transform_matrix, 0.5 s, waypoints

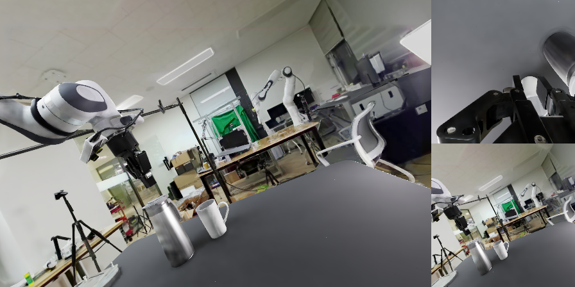R 498 54 309, 7 -11 -99, 40 91 -7, 24. Camera 87 -345 328, 94 34 0, 31 -84 -44
matrix: -0.913 0.401 0.069 0.498 0.393 0.913 -0.111 0.054 -0.107 -0.075 -0.991 0.309; gripper: 0.024

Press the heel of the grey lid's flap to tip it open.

matrix: -0.458 0.889 0.007 0.572 0.889 0.458 -0.013 0.123 -0.015 0.000 -1.000 0.319; gripper: 0.000
